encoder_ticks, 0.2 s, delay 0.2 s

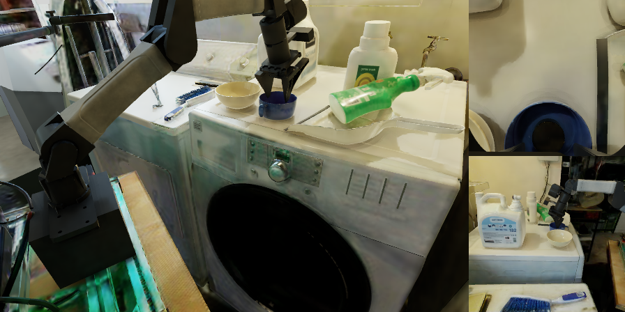R joints 8 152 152 -69 -2 -7, 541 76 57, 36 8 -93, 26 -97 1, 60. Camera 79 -493 329, 41 74 -54, 86 -51 -5
2138,3773,3778,1265,2027,1970,60

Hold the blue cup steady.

2139,3812,3766,1287,2028,1966,56
